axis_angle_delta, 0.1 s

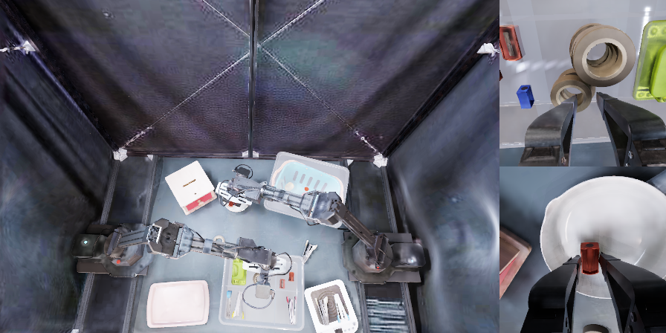R 206 75 22, 6 13 -99, -31 -94 -14, 18. L -50 -59 41, 0 -1 -100, 4 100 -1, 21. Camera -222 1 1250, 44 0 -90, 2 -100 1

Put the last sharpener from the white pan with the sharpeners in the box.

right position: -0.1 -0.1 -0.3; rotation: -0.79 0.61 -0.01 0.6; gripper: 0.0
left position: 0.0 0.4 -0.7; rotation: 0.81 -0.34 0.48 1.1; gripper: 2.1
